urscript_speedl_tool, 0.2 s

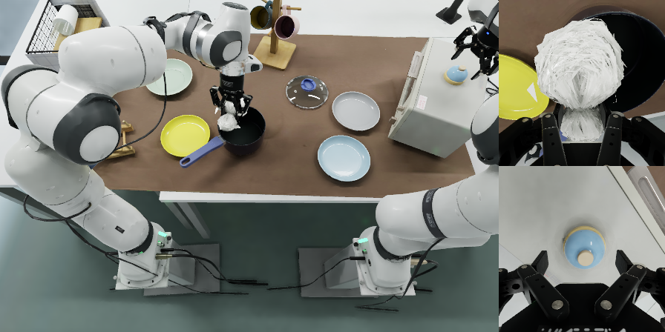R 662 687 673, 0 100 2, -39 -2 92, 88. L -77 799 580, -10 94 -32, 94 -1 -35, 48. Camera 930, -1 90 44, 100 1 0

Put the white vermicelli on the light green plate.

speedl(in_tool([0.109, -0.095, -0.151, 0.00, 0.00, 0.00]), a=5) # right
rq_move(0) # right
speedl(in_tool([0.105, -0.276, -0.008, 0.01, -0.03, 0.00]), a=5) # left
rq_move(225) # left
